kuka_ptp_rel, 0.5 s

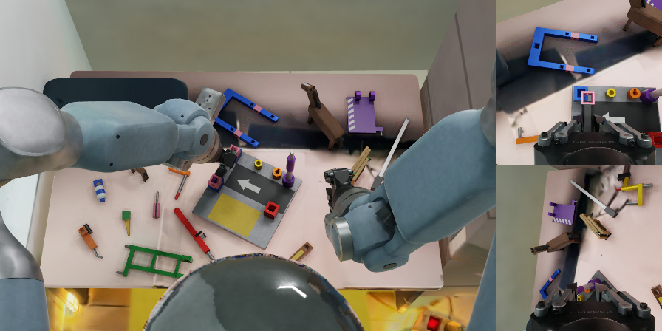R joints 59 68 -136 125 -105 24 -39, 449 -188 183, 61 4 -79, -79 -5 -61, 27. L joints -37 -83 113 -73 -135 21 -11, 562 -12 74, 24 -24 -94, -57 -82 7, 18. Camera 5 8 1215, 43 -5 -90, -11 -99 0

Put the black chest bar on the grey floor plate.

R: PTP_REL {A1 1.91, A2 -0.88, A3 -0.15, A4 -1.34, A5 1.51, A6 -0.47, A7 4.77}
R: GRIP(26.9)
L: PTP_REL {A1 2.57, A2 0.25, A3 -3.91, A4 1.69, A5 3.26, A6 1.64, A7 -4.63}
L: GRIP(0.0)
